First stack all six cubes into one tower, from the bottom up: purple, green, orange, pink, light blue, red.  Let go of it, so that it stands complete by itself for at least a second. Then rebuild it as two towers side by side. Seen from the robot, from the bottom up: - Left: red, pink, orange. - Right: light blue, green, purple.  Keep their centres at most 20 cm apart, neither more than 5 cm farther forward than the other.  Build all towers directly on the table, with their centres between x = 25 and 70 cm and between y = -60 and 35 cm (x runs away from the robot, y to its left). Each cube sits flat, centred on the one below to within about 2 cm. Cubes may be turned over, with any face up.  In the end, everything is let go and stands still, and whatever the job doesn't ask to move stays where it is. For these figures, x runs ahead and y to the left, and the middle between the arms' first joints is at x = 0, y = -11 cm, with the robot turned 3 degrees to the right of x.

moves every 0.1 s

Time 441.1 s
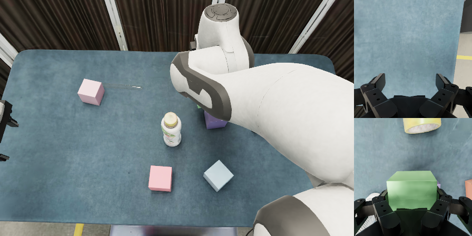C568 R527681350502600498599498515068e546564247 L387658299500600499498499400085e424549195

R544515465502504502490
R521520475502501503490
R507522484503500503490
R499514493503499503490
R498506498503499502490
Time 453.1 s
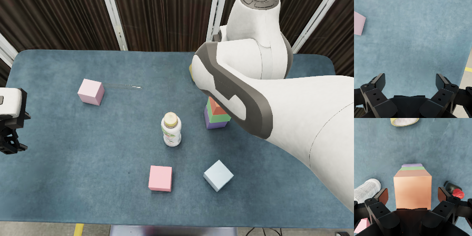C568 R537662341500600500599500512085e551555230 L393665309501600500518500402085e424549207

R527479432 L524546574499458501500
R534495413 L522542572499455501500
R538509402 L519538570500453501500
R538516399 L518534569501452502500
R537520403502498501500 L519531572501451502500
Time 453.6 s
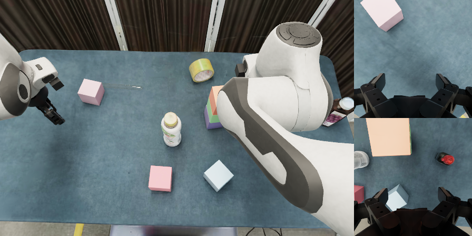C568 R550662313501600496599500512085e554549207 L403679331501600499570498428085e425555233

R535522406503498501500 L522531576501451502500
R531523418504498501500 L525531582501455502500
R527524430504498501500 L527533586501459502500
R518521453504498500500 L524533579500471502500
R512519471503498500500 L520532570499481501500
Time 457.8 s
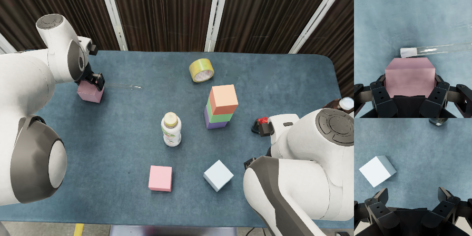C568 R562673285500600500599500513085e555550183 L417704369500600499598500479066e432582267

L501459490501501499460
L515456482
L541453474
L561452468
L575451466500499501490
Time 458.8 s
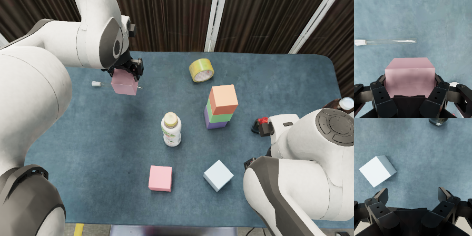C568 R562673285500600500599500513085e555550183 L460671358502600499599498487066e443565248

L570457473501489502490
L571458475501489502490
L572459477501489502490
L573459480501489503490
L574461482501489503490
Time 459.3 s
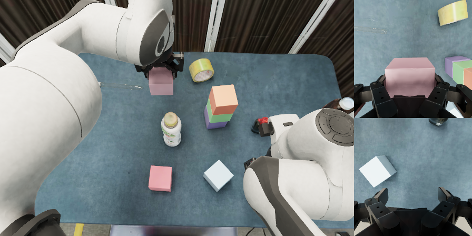C568 R562673285500600500599500513085e555550183 L491656349502600499600498501066e449562242

L575463484501490503490
L576467486501491503490
L578472489501492503490
L577484493501494503490
L576493495502496503490
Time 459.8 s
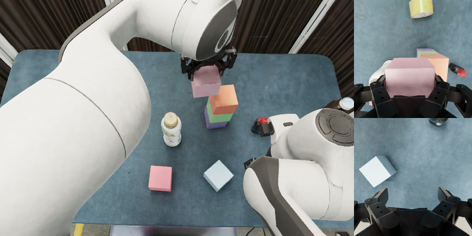C568 R562673285500600500599500513085e555550183 L522643341502600499599498511066e457564241

L559512500502498503490
L544526504502499502490
L523530508
L509527512
L503516514
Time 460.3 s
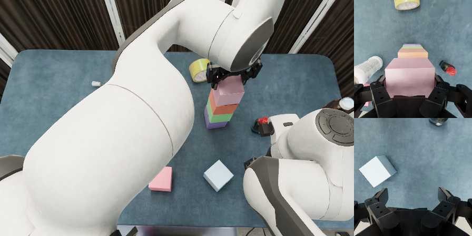C568 R562673285500600500599500513085e555550183 L536651338500600497599501512066e465571245

L502506513503499500490
L502500512504499500490
L502498511504499499490
L501499510504500500490
L501501510503500500490
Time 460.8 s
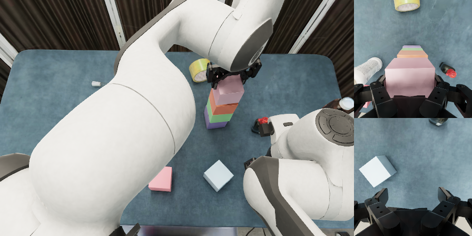C568 R562673285500600500599500513085e555550183 L536652340499600498599501513066e465572245

L501501508
L502502506
L502502504
L502501502
hold
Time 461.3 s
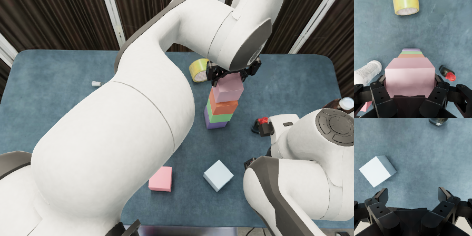C568 R562673285500600500599500513085e555550183 L536652342500600500599500513066e465572246

hold
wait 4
L499503499
L498505499
L498508499
L498509500499500501490
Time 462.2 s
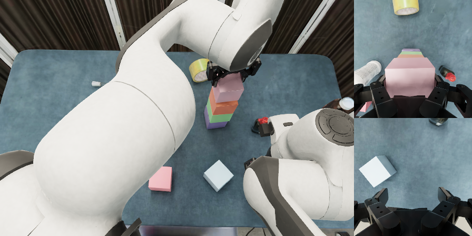C568 R562673285500600500599500513085e555550183 L536653342500600500599501513066e465573247

L499509499
L499507499
L500504500500500500518
L500501499500500500518
R493504501500498500500 L500493499500500500518
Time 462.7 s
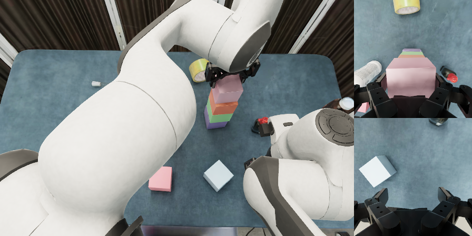C568 R562673285500600500599500513085e555550183 L536655342499600499599501513077e466573247

R486509501500497500500 L500485499500500500512
R469520503500486500500 L498471498
R455530503500475500500 L494460496
R444536503500464500500 L471457489
R439539503499457500500 L449459483
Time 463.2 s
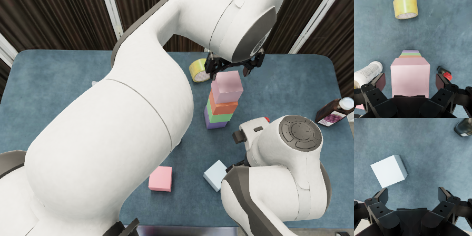C568 R548681285501600501593499537085e555549190 L535645344500600501599500514084e464571245

R445539504499462501500 L424470475
R453538505499470501500 L407482467497501501500
R471532505499481501500 L396493461497502501500
R484527505499489500500 L394501458498503500500
R494516506499494500500 L395505457499503499500
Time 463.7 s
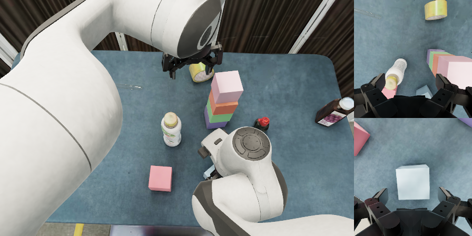C568 R534693284500600500578500563085e553548204 L505638338498600499599502516084e449559234

R498508507499496500500 L398507455500503499500
R500502507 L400506455500503498500
R500499507 L402504455500503497500
R500498506 L404503456501504497500
R500498506 L406502458501504497500
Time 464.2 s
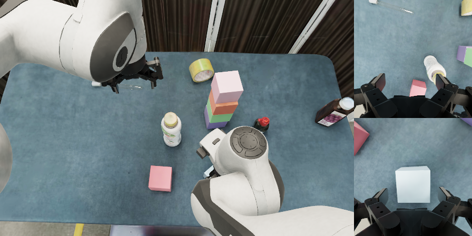C568 R533695285500600500577500564085e552549208 L469639328497600498599503516084e434550218

R500499504 L419504461502503497500
R501500503 L432507464502503496500
R501500501 L455513470501504496500
L473517476501504497500
L488515482501504497500
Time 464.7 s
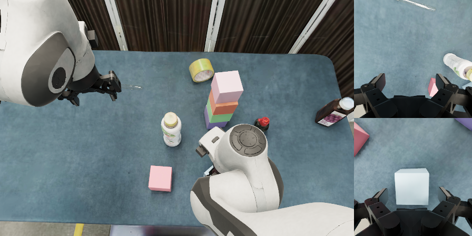C568 R533695286500600500576500565085e552549208 L447641321498600500599502516084e426548206

L496511486500503498500
L498507488500503498500
L498504489500503498500
L498504490501503498500
L498504490501503498500
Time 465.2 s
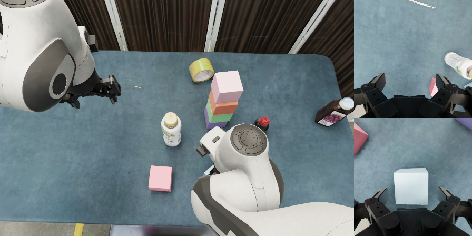C568 R534695286500600500576500565085e552549208 L447642320498600500599502515084e426548206

L498503490500502498500
L499501492
L500500495
hold
hold
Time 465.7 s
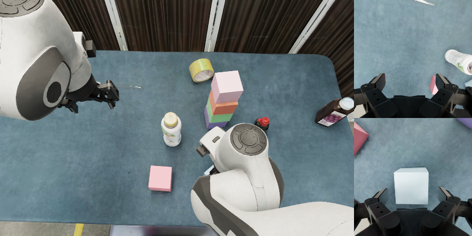C568 R534695286500600499576500565085e552549208 L446643317500600500599500513084e424548203

L502501502
L501501502
L501501502
L500501502
L500501502
L501501502
L501501502
L501501502
R499507500 L501501502
R498515500 L501500502
R498527501 L501499502
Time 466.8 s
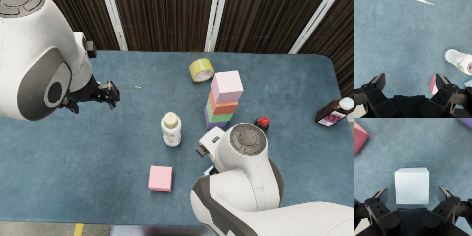C568 R533695286500600499576500565085e552549210 L446643317500600500599500513084e425548203

R498538503 L500499502
R498540504 L500498502
R499539503
R498531504
R498522506
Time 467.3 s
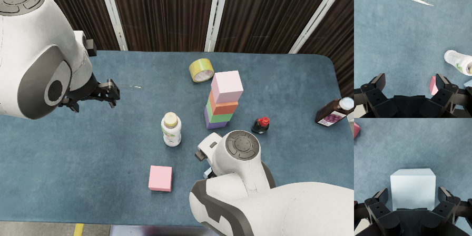C568 R533705285501600498576501566085e549551220 L447643318500600500599500513084e425548204

R498515507502500501460
R498510507502500501460
R498499506502500501460
R498488506502500500460
R498467505502499500460
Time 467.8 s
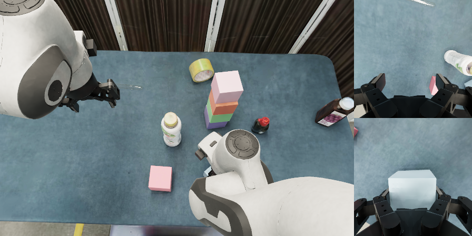C568 R533705286500600498576501565066e549551220 L447643318500600500599500513084e425548204

R498447504502500500460
R499425506502501500460
R500410507502503500490
R502404510502508500490
R503403513503513500490
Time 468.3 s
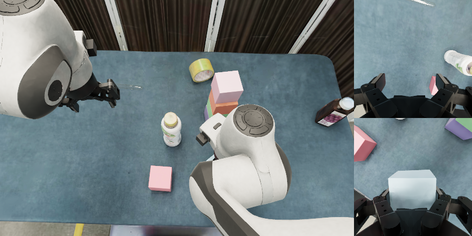C568 R532682289500600498577502564066e554548199 L447643318500600500599500513084e425548204

R505408520502518499490
R507413526502521499490
R508419536501523499490
R509424544500525499490
R509433556499525498490
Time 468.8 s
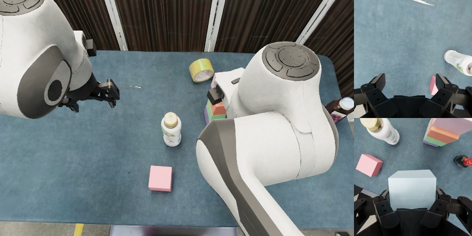C568 R533643300498600502591501542066e557549186 L446643317500600500599500514084e425548204

R509439566498525498490
R508452578497523498490
R508463588497521498490
R508485591497517498490
R508501592496513498490
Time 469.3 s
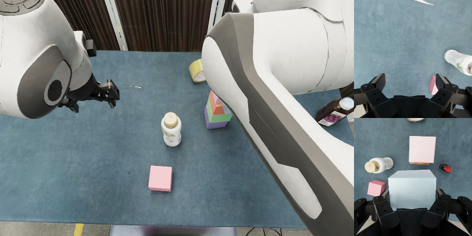C568 R535624321498600503598501521066e554548201 L446643317500600500599500514084e425548204

R507524575496509498490
R506539558497506498490
R504540537498504498490
R504533525500504499490
R504519517501503499490
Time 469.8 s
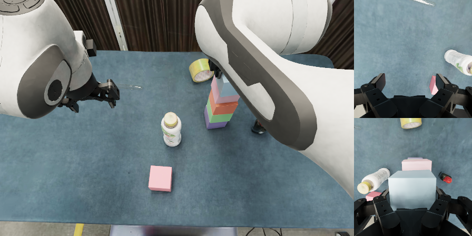C568 R535634338499600498599501516066e551551221 L446643317500600500599500514084e425548204

R504509514502503499490
R504504513503503499490
R504503513503503499490
R504504512503503499490
R504505511503503499490
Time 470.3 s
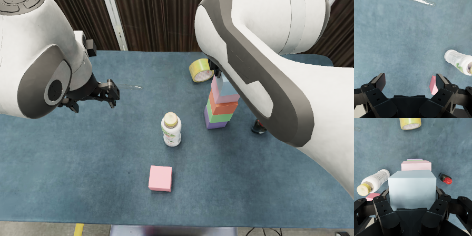C568 R535635339499600499599501515066e551552222 L446643317500600500599500514084e425548204

R504506510502503499490
R502505507
R501504504
R500501503
hold
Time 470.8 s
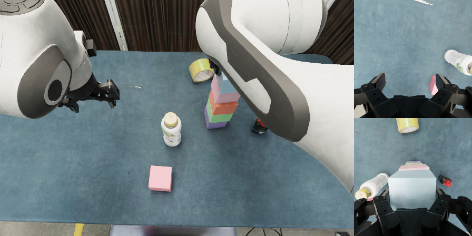C568 R536636341499600500599501513066e551552224 L446643317500600500599500514084e425548204

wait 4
R500500498
R500500498
R500500498
R500500498
R500502499
R500504499499499500490
R501506500
R501508500498499500490
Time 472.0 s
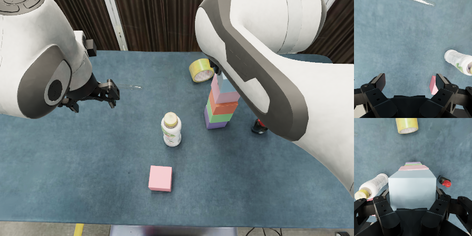C568 R536637342500600500599500513066e551552224 L446643317500600500599500513084e425548204

R501508500
R501507500
R500504500499499500519
R501502500499499500519
R501494500499499500519
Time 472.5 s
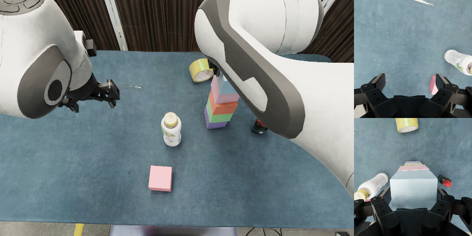C568 R536638342500600499599500513073e551553225 L446643317500600500599500513084e425548204

R501486500499499500512
R499470499
R498456496
R489453485
R479456474
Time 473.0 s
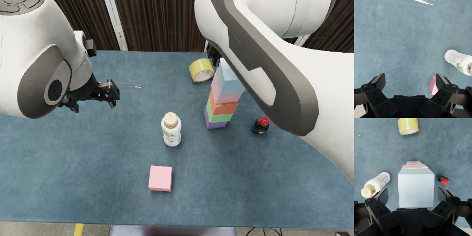C568 R534627341500600499599500513085e551552223 L446643317500600500599500513084e425548204

R463477455
R451497441
R444521431499501500500
R444537426499502500500
R447548428500504501500
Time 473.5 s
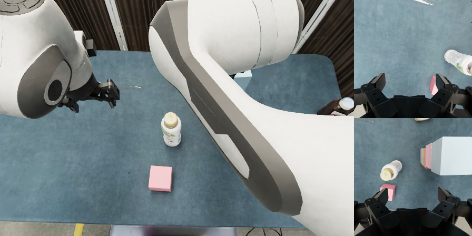C568 R516628323502600497599499513085e550549211 L446643317500600500599500513084e425548204

R451554430501506502500
R454559434501508502500
R457561436502509502500
R460565440502509502500
R462568442502509503500
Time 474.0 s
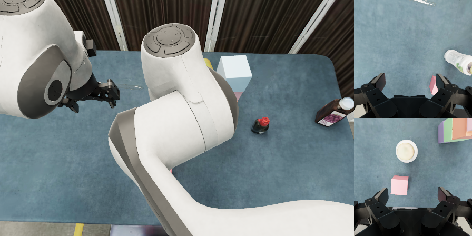C568 R498650301503600497600498505085e548549202 L446643317500600500599500513084e425548204

R466572447502509503500
R470576452502509503500
R475580461502508502500
R479584468501506502500
R486579478500504502500
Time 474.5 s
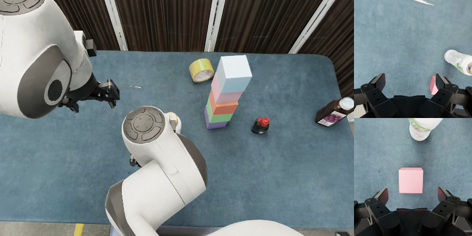C568 R487678285501600500600499496085e544549206 L446643317500600500599500513084e425548204

R491572486500503502500
R496554493
R498539497
R499522499
R501511500
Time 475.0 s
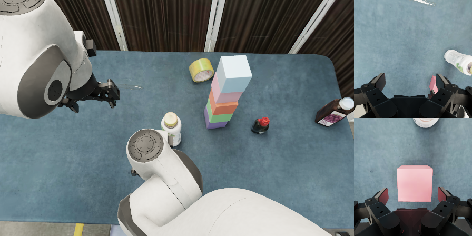C568 R485695282500600499600500495085e540552219 L446643317500600500599500513084e425548204

R502505501
R502502501
R503502501
R503502501
R503502500
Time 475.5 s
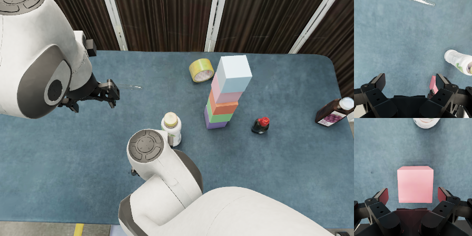C568 R485695283500600499600500494085e540552219 L446643317500600500599500513084e425548204

R503503499
R502503498
R500502498
hold
hold
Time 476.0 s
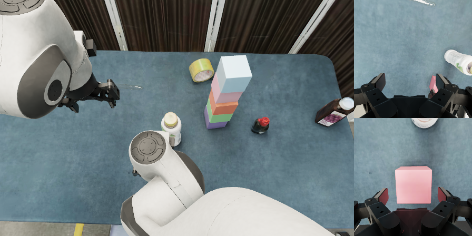C568 R485696282500600500600500494085e540552220 L446643317500600500599500513084e425548204

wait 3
R501500502
R502500503
R501507505
R500514506
R499524506
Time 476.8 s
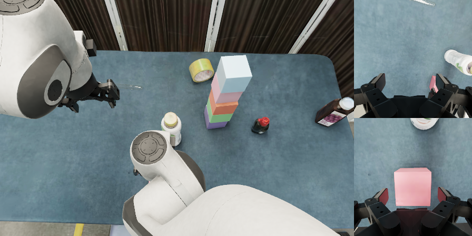C568 R486697283500600500600500494085e539553221 L446643317500600500599500513084e425548204

R498532505
R497532504
R496529504
R495520505
R494512505
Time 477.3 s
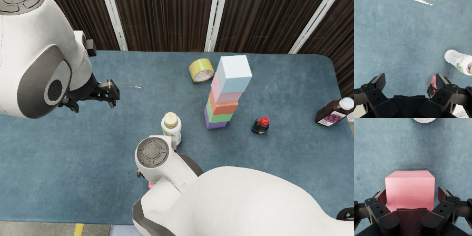C568 R487707283500600500600500494085e536557230 L446643317500600500599500513084e425548204

R494506506500501500460
R495502506500501500460
R496491505500501500460
R497480505500500500460
R498456506500500500460
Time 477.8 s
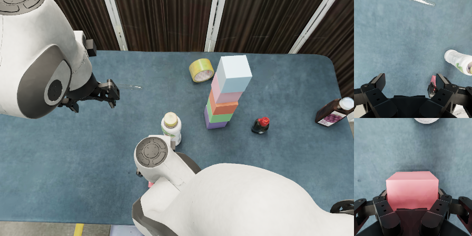C568 R485707284499600500600501493068e536557230 L446643317500600500599500513084e425548204

R500434505500500500460
R506412507499498499460
R511398508500497499490
R517393510500496499490
R521394511499495499490
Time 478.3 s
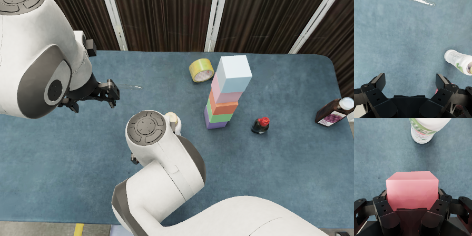C568 R486678290500600502600500494068e543550210 L446643317500600500599500513084e425548204

R525399515498494500490
R528404519497493500490
R532410525497492501490
R533414529497492501490
R536420535496492501490
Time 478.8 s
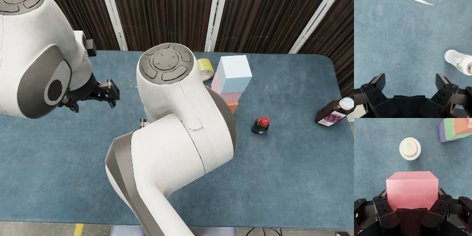C568 R498644301500600503600500500068e550548196 L446643317500600500599500513084e425548204

R539424538496491501490
R543430544496491500490
R546434548496491499490
R549443554496491499490
R551450558495492499490
